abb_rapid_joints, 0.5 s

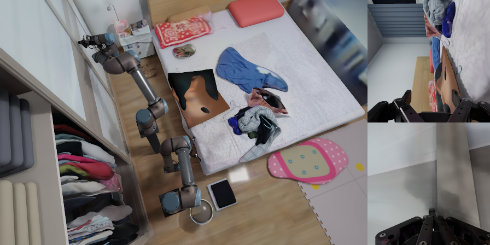R joints 197 -142 -67 7 137 -15, 318 -1146 630, 88 -40 -25, 41 91 0, 0. L joints 170 -193 -94 107 57 -88, -368 -146 161, -68 -73 0, 1 -1 -100, 83. Camera -74 370 1977, -13 -36 -93, -94 34 0
T_ROB_R: MoveAbsJ [197.1,-141.7,-67.4,7.2,136.8,-15.3], vmax, fine, tool0;
T_ROB_R: g_MoveTo 0.0;
T_ROB_L: MoveAbsJ [169.8,-192.8,-94.0,106.6,57.0,-88.2], vmax, fine, tool0;
T_ROB_L: g_MoveTo 83.3;

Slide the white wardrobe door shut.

T_ROB_R: MoveAbsJ [198.1,-136.5,-75.9,11.2,136.9,-15.0], vmax, fine, tool0;
T_ROB_L: g_MoveTo 82.8;
